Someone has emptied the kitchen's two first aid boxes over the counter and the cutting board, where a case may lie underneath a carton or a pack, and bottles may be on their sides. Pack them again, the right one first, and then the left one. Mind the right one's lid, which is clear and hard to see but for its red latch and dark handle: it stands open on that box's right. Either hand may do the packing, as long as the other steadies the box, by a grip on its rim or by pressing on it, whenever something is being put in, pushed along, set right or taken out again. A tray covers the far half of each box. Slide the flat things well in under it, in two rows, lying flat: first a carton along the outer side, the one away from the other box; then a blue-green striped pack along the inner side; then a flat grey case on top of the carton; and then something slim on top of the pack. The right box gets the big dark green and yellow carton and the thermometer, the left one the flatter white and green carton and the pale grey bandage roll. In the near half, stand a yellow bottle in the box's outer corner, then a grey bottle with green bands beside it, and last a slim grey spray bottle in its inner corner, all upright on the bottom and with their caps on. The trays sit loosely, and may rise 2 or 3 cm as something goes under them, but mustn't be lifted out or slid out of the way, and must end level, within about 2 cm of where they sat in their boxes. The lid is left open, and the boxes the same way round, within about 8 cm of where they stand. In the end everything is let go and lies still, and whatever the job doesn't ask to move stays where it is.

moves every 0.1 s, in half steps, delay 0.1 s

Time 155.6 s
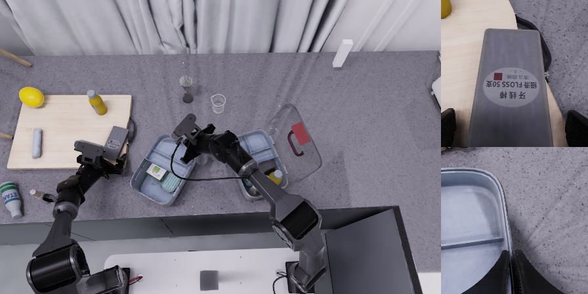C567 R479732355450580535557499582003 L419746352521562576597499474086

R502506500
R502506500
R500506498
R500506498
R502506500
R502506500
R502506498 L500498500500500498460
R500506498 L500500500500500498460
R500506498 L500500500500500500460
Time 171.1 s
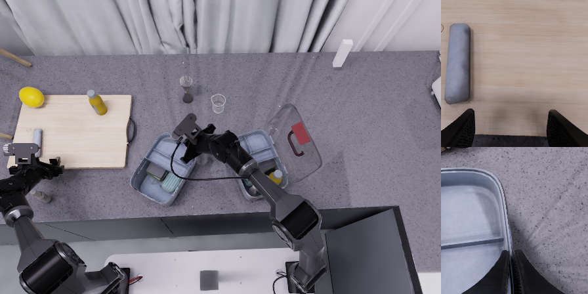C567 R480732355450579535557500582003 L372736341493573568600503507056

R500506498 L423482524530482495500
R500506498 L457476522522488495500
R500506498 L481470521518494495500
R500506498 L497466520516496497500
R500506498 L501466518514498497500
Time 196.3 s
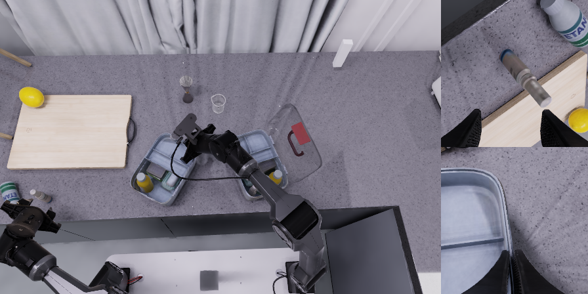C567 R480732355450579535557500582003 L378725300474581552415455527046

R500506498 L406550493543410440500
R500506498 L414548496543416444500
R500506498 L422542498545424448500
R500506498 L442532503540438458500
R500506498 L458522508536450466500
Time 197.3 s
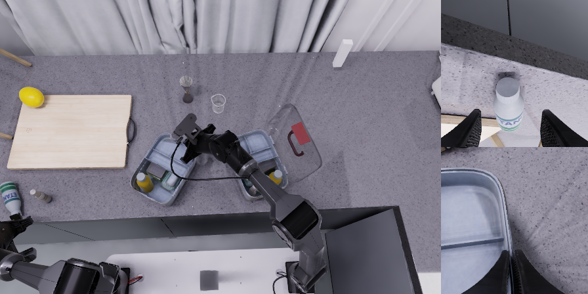C567 R480732355450579535557500582003 L355739292467579551412493453046

R500506498 L507496520517494489500
R500506498 L507496520514496491500
R500506498 L507498514510498493500
R500506498 L508498508506500494500
R500506498 L506500504
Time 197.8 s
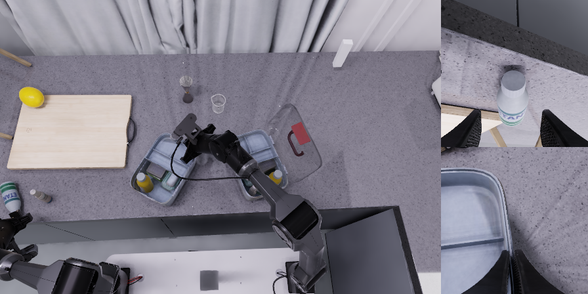C567 R480732355450579535557500582003 L355738295468577555413499451046

R500506498 L504500502
R500506498
R500506498
R500506498
R500506498 L492526508
R500506498 L483554515
R500506498 L477568517498498502500
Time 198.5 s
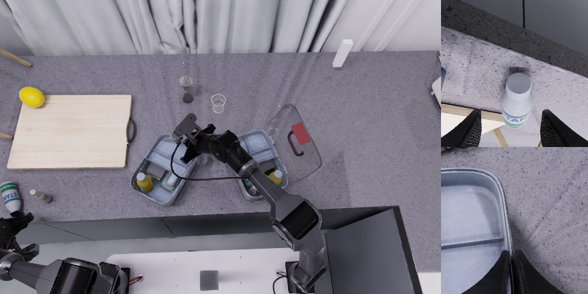C567 R480732355450579535557500582003 L356740295470577556413502451046

R500506498 L475566521
R500506498 L483540515
R500506498 L490516509
R500506498 L496500504
R500506498 L500496504
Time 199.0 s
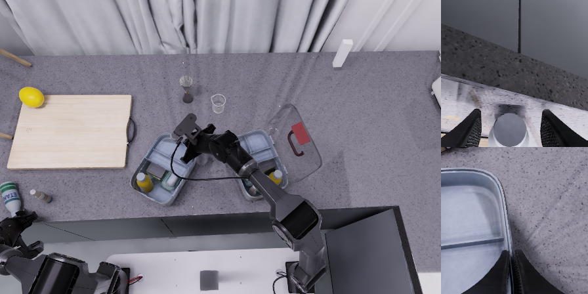C567 R480732355450579535557500582003 L352751298469577555414502449046

R500506498 L502496504
R500506498 L500496502
R500506498 L500498502
R500506498
R500506498
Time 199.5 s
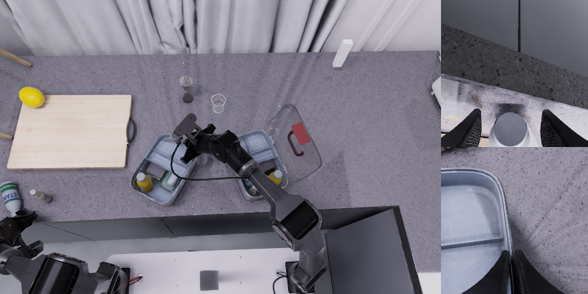C567 R480732355450579535557500582003 L352751298469577555414501450046

R500506498
R500506498
R500506498 L500498500500500500460
R500506498 L500498500500500500460
R500506498 L500498500500498500468
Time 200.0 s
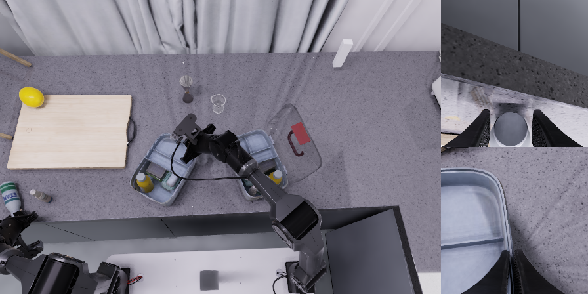C567 R480732355450579535557500582003 L352751298469577555413501450029

R500506498 L500498500500498500476
R500506498 L500498500500500500476
R500506498 L500498500500500500476
R500506498
R500506498
R500506498
R500506498
R500506498
R500506498
R500506498
R500506498
R500506498 L502470502498504504490
R500506498 L504442504498508510490
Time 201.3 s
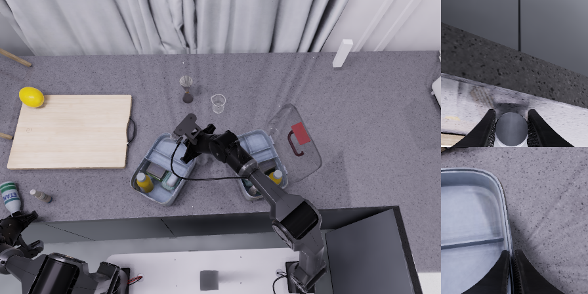C567 R480732355450579535557500582003 L352750298469577555414501450024

R500506498 L513404517491530530490
R500506498 L521378527484548549490
R500506498 L532376536477562563490
R500506498 L538382536472568571490
R500506498 L546396536472570571490
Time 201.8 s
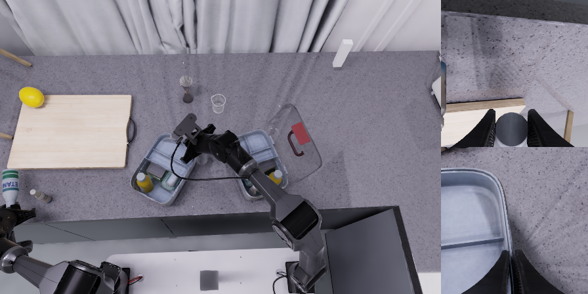C567 R480732355450579535557500582003 L357732302466575557406475477024

R500506498 L552402535472572573490
R500506498 L560412533474574571490
R500506498 L564416533474574571490
R500506498 L574422534478576571490
R500506498 L580426534480576571490
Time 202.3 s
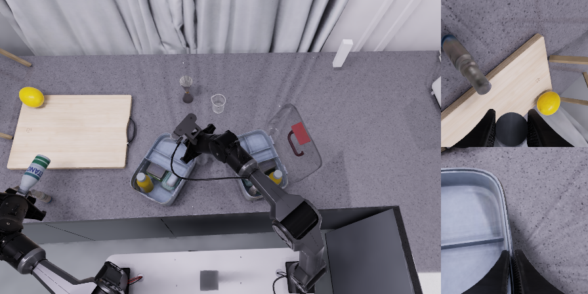C567 R480732355450579535557500582003 L372715309467571562429438533024

R500506498 L592430535485578569490
R500506498 L600432535489580568490
R500506498 L612434536497584564490
R500506498 L620438534501586560490
R500506498 L631444532507588554490
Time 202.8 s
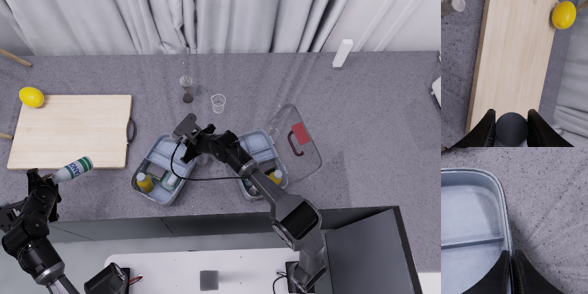C567 R480732355450579535557500582003 L397704315481567572489426566024

R500506498 L637448531512590551490
R500506498 L637456529516590549490
R500506498 L635460527518590549490
R500506498 L623468526520586551490
R500506498 L613474524523584555490
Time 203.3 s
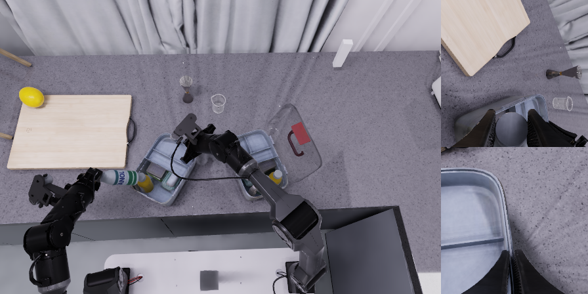C567 R480732355450579535557500582003 L428699317513564576553431549024

R500506498 L597482527527580561490
R500506498 L587488530531576566490
R500506498 L574492536535572568490
R500506498 L568492537539570568490
R500506498 L558492539539564564490
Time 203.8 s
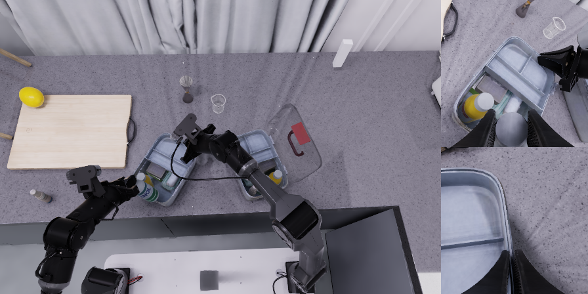C567 R480732355450579535557500582003 L449700315531566568591459498024

R500506498 L552492539539558560490
R500506498 L542490538534544546490
R500506498 L534486538530534536490
R500506498 L522484537525520521490
R500506498 L514484537519510513490
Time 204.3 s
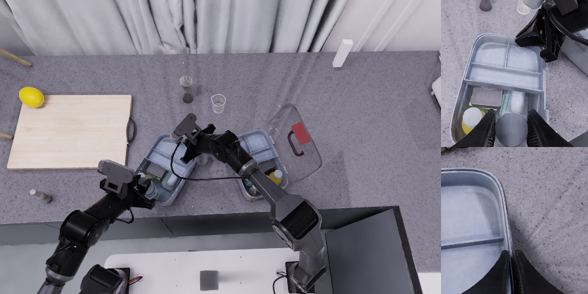C567 R480732355450579535557500582003 L458702315535568565592491461024

R500506498 L508482536516504507490
R500506498 L506482536516502505490
R500506498 L506482534516502503490
R500506498 L506482534516500503490
R500506498 L507482530514500501490
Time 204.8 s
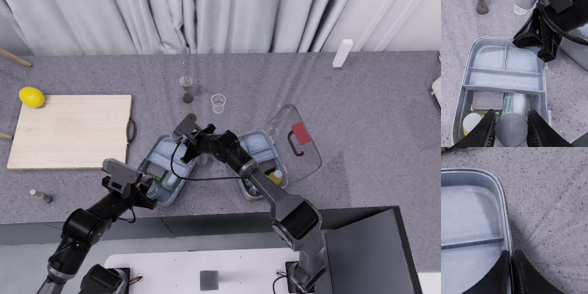C567 R480732355450579535557500582003 L459702317534567566591495458024

R500506498 L505482520510500498490
R500506498 L504486510508500498490
R500506498 L502490504
R500506498 L500496502
R500506498
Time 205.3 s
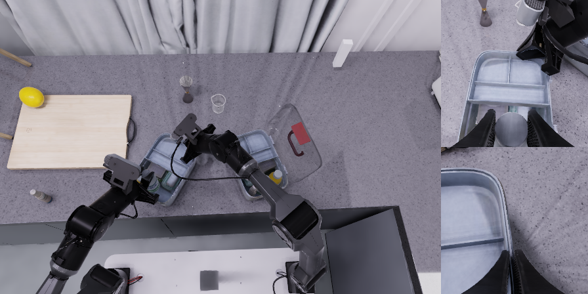C567 R480732355450579535557500582003 L459700320534564569591498458024

R500506498
R500506498
R500506498 L504524498498502500490
R500506498 L506550498496504500490
R500506498 L506576498
R500506498 L504586496
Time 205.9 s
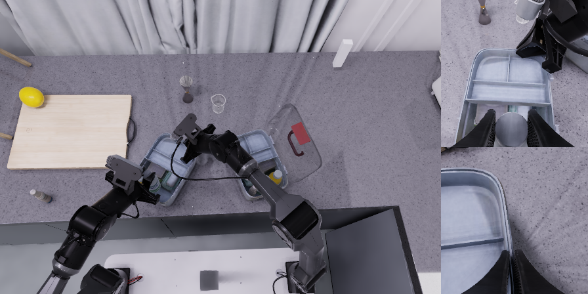C567 R480732355450579535557500582003 L460705320534565568590498457024

R500506498 L500584498
R500506498 L496578500
R500506498 L494568500
R500506498 L494560500502496498490
R500506498 L496536500
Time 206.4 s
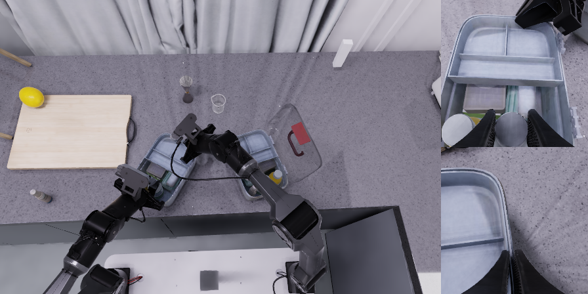C567 R480732355450579535557500582003 L460722320534566567590498456024

R500506498 L496516500
R500506498 L496508496
R500506498 L498508494
R500506498 L498508494
R500506498 L498508494
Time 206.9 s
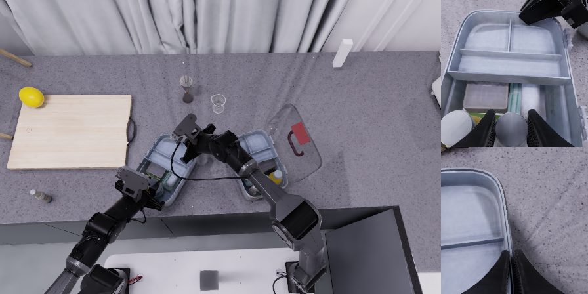C567 R480732355450579535557500582003 L460724321534564569590498457024

R500506498 L498508494
R500506498 L498506496
R500506498 L498506496
R500506498 L498506496
R500506498 L498506496
R500506498 L498506498
R500506498 L498506498
R500506498 L498504498
R500506498 L498504498
R500506498 L498504498
R500506498 L498504498
R500506498 L498504498
R500506498 L500504498
R500506498
R500506498
R500506498
R500506498
R500506498
R500506498
R500506498 L500502500498500500514
R500506498 L500502500498500500509
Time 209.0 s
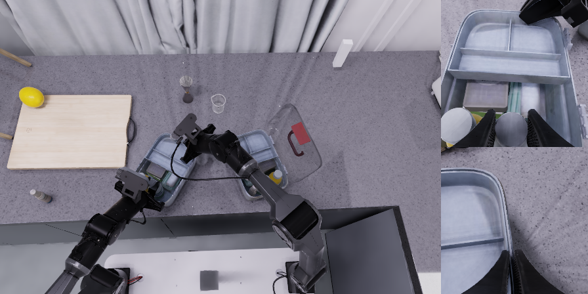C567 R480732355450579535557500582003 L460724320534564569590498457025

R500506498 L500502500500502500507
R500506498 L502494504
R500506498 L504488508506500496500
R500506498 L502486510506500496500
R500506498 L498482500504500500500
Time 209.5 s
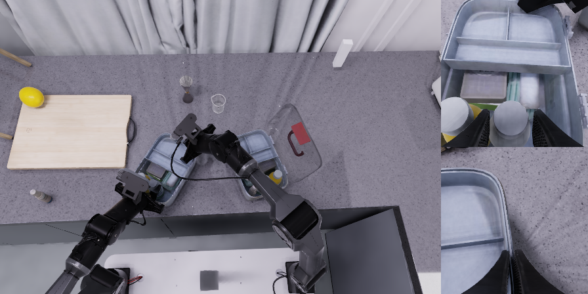C567 R480732355450579535557500582003 L460726319534566567590498457033

R500506498 L493482488502500506500
R500506498 L491474484504500504500
R500506498 L491464482506500502500
R500506498 L493452486508498496513
R500506498 L493444490510496491513
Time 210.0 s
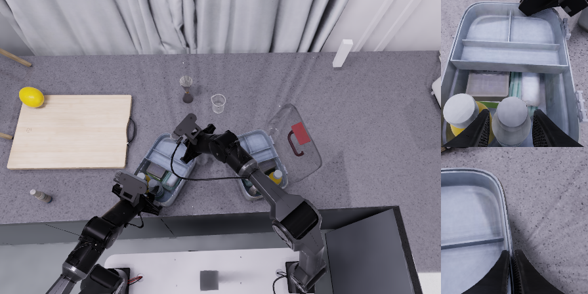C567 R480732355450579535557500582003 L458723317533566568590499457036

R500506498 L462450494506482492507
R500506498 L430460499500470494500
R500506498 L382478500490450498500
R500506498 L350490501484438503500
R500506498 L334500494480432505500
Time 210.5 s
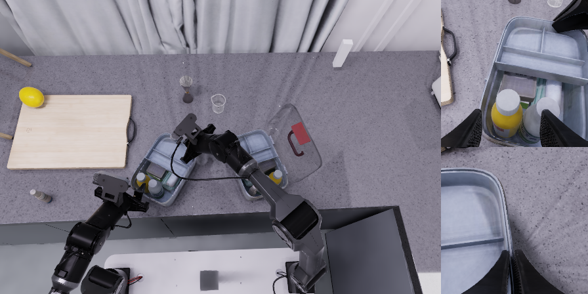C567 R480732355450579535557500582003 L445716317521565574597497476045

R500506498 L330506490480430505500
R500506498 L329508484480428503500
R500506498 L331512480482428503500
R500506498 L333514476484430501500
R500506498 L331518474484432499500
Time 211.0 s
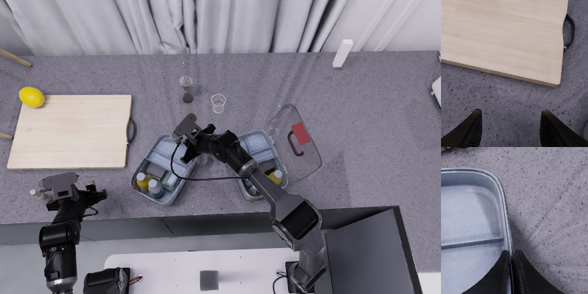C567 R480732355450579535557500582003 L406717314478573565594498534045

R500506498 L343514472490440498500
R500506498 L357512475494446498500
R500506498 L391506481498460498500
R500506498 L416502488502470500500
R500506498 L452498494502484500500
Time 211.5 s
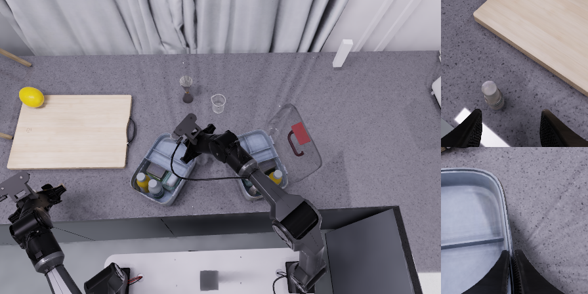C567 R480732355450579535557500582003 L380720310459577549577500564045

R500506498 L478496497502492500500
R500506498 L494496500
R500506498 L498494502
R500506498 L498496502
R500506498 L498496500
R500506498
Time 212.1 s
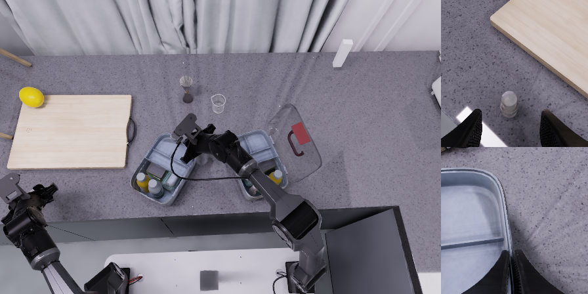C567 R480732355450579535557500582003 L376720309457576548574500567045

R500506498
R500506498
R500506498
R500506498
R500506498
R500506498 L489522511
R500506498 L479542521
R500506498 L473554527
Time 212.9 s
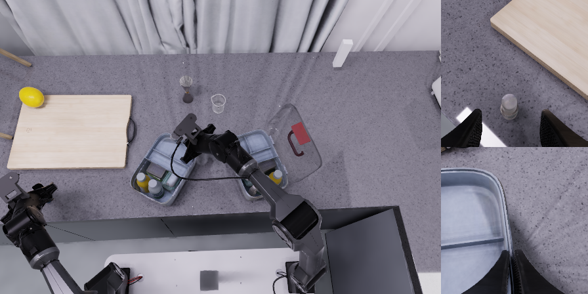C567 R480732355450579535557500582003 L375721310457576548574500568045

R500506498 L475558527
R500506498 L485538517
R500506498 L494520508
R500506498 L500508500
R500506498 L502504498
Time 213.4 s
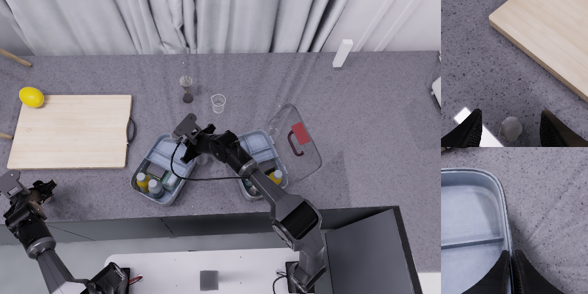C567 R480732355450579535557500582003 L370729314457577548573499568045

R500506498 L502506498
R500506498 L504504498
R500506498 L502504498
R500506498
R500506498
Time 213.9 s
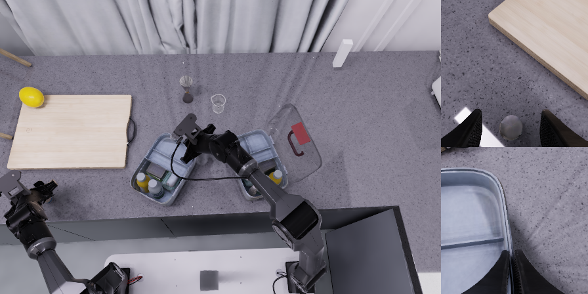C567 R480732355450579535557500582003 L371730314457577547573499568045

R500506498
R500506498
R500506498 L500498498500498500460
R500506498 L500498498500498500460
R500506498 L502498500500500500469
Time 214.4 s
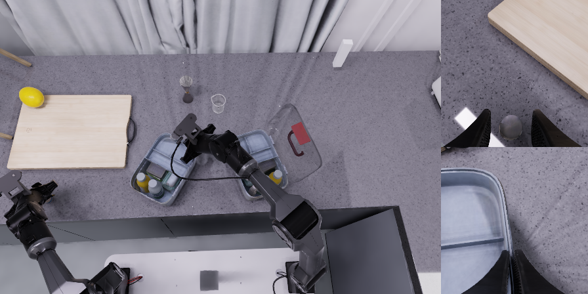C567 R480732355450579535557500582003 L371730314457577547573499568024

R500506498 L502498500500500500484
R500506498 L502498500500500500484
R500506498 L500498500500500500484
R500506498 L506474498
R500506498 L510450498
R500506498 L546424498500504494490
R500506498 L580412500502506490490
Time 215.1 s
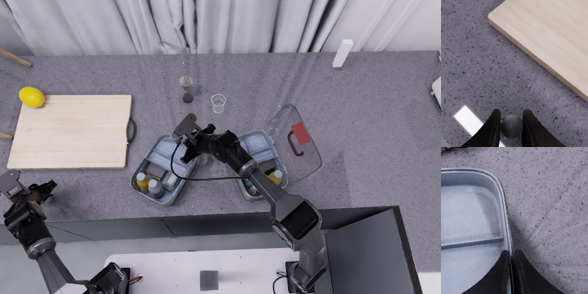C567 R480732355450579535557500582003 L372726314458577547573498568017

R500506498 L620420498505510482490
R500506498 L640432495507512476490
R500506498 L653446491507518472490
R500506498 L657454492507522470490
R500506498 L659462490508528468490
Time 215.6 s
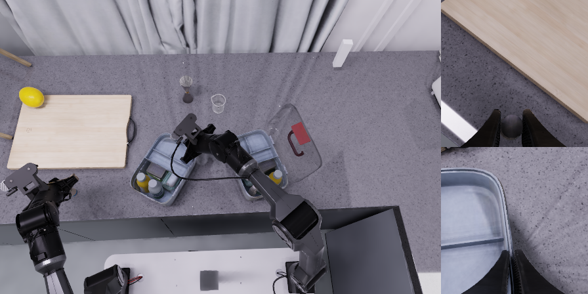C567 R480732355450579535557500582003 L398711314473579555579485560017

R500506498 L659468490506532468490
R500506498 L657474490503536472490
R500506498 L655476492501540476490
R500506498 L647482493499544486490
R500506498 L640486495498548494490
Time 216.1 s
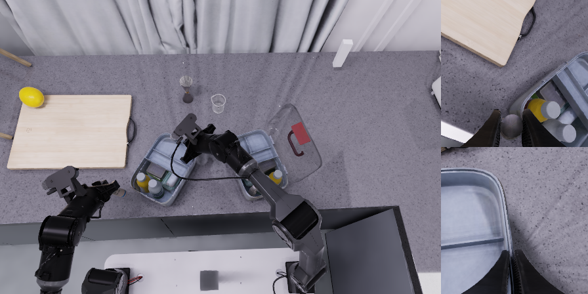C567 R480732355450579535557500582003 L433704312505578562587466536017

R500506498 L632494502501552512490
R500506498 L626502510505554528490
R500506498 L605512521510550545490
R500506498 L587514528517546555490
R500506498 L561516529517534553490
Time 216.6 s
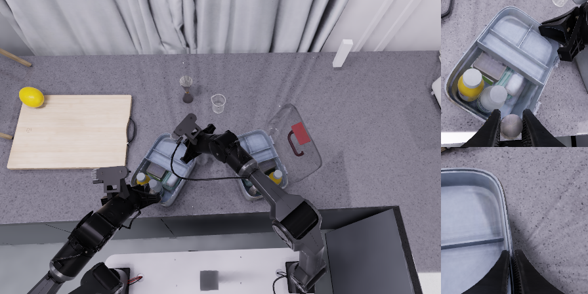C567 R480732355450579535557500582003 L459703311521578559597476498017

R500506498 L539508526518526545490
R500506498 L517504519511514531490
R500506498 L501502514507506520490
R500506498 L493502512503500514490
R500506498 L491502512503498512490
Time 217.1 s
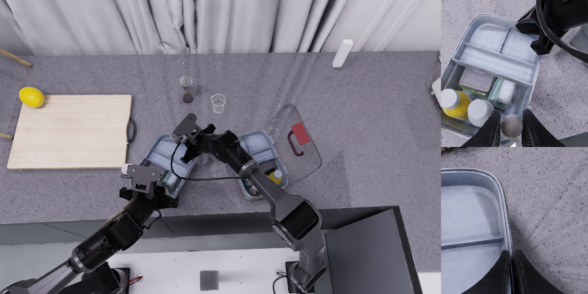C567 R480732355450579535557500582003 L467704313516577562598494482017

R500506498 L491502512503498512490
R500506498 L491502512503498512490
R500506498 L492502510502498508490
R500506498 L494500506
R500506498 L496500504
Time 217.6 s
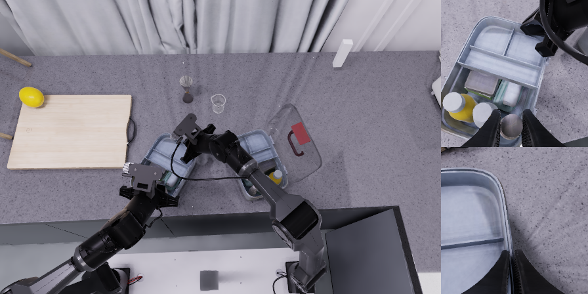C567 R480732355450579535557500582003 L467704314513577563598498482017

R500506498 L496500502
R500506498
R500506498
R500506498
R500506498
R500506498
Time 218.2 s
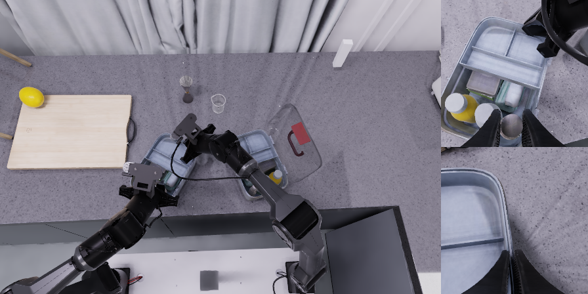C567 R480732355450579535557500582003 L466704314512577563598499482017

R500506498
R500506498 L500526502
R500506498 L500552502
R500506498 L502576502
R500506498 L504582500502502498490
R500506498 L506580498
R500506498 L508576498502504496490
